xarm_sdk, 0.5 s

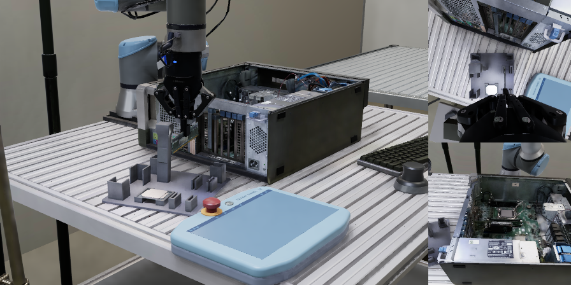R 537 -391 151, 0 1 -100, 96 30 0, 3. Camera 1328 -1275 496, -60 74 -30, 78 63 0
arm.set_servo_cartesian([537.2, -391.0, 151.3, 179.8, -0.3, 107.2])
arm.set_gripper_position(27)

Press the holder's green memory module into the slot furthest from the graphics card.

arm.set_servo_cartesian([512.8, -356.8, 243.4, 181.0, -0.2, 105.5])
arm.set_gripper_position(3)
